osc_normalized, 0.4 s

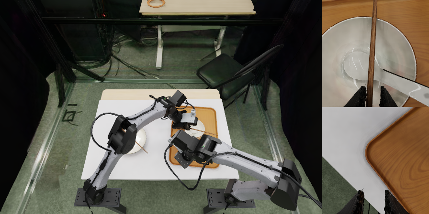R 150 -83 151, 23 24 -94, 72 -69 -1, 23. L 334 -131 81, -15 -60 -79, -97 26 -1, 17. Camera -142 -13 979, 56 3 -83, 1 -100 -3

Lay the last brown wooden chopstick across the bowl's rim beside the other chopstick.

[0.000, 0.000, 0.000, 0.000, 0.000, 0.000, 0.54, -0.012, 0.196, 0.185, 0.042, -0.003, 0.208, 0.66]
